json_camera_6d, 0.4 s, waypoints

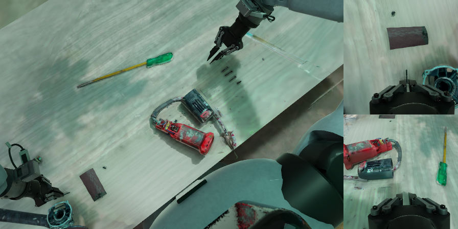R 127 -178 989, -53 55 64, -60 -78 18, 13. L -355 259 967, 31 37 88, 39 79 -47, 6. Camera 1011, 0 -22 -98
{"right": {"position": [0.127, -0.178, 0.989], "rotation": [-0.599, 0.284, -0.749, -0.597, -0.782, 0.180], "gripper": 0.013}, "left": {"position": [-0.355, 0.259, 0.967], "rotation": [0.867, -0.488, -0.103, 0.390, 0.792, -0.470], "gripper": 0.006}}

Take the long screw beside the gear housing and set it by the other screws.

{"right": {"position": [0.036, -0.133, 0.962], "rotation": [-0.640, 0.330, -0.693, -0.597, -0.783, 0.178], "gripper": 0.013}, "left": {"position": [-0.293, 0.188, 0.935], "rotation": [0.817, -0.535, -0.213, 0.435, 0.816, -0.381], "gripper": 0.000}}
